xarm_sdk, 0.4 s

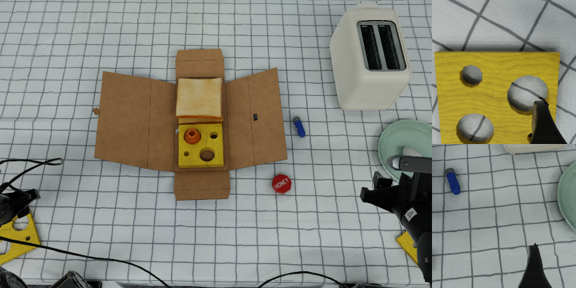R 215 -318 189, 70 -7 -71, -9 -100 1, 41. L 174 442 65, 15 9 -99, 47 -88 -1, 33. Camera -2 7 857, 39 1 -92, 1 -100 0
right.set_servo_cartesian([215.3, -318.3, 188.7, 179.2, -44.7, -4.6])
right.set_gripper_position(352)
left.set_servo_cartesian([174.2, 441.9, 64.6, -179.4, -9.8, 28.1])
left.set_gripper_position(279)

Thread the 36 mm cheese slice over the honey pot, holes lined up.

right.set_servo_cartesian([216.2, -317.1, 191.6, 179.6, -45.4, -5.1])
right.set_gripper_position(357)
left.set_servo_cartesian([167.6, 436.0, 56.6, -180.1, -7.3, 28.1])
left.set_gripper_position(277)
